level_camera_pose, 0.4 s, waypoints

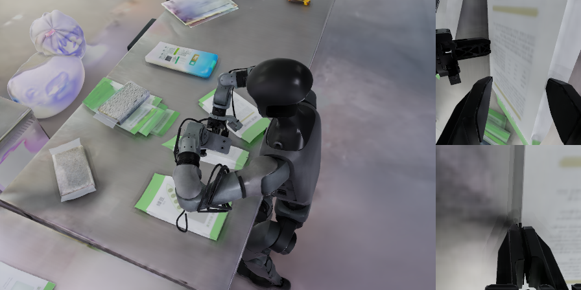R -14 936 688, -17 79 -58, -26 -61 -75, 0. L -38 846 608, 13 92 38, -26 40 -88, 48. Camera 950, 0 81 59, 100 0 0
R497734422483579442474439425000 L491712402513592538474540412048

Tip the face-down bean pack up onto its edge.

R494732418481572433479431431000 L493706408513592536473538411046
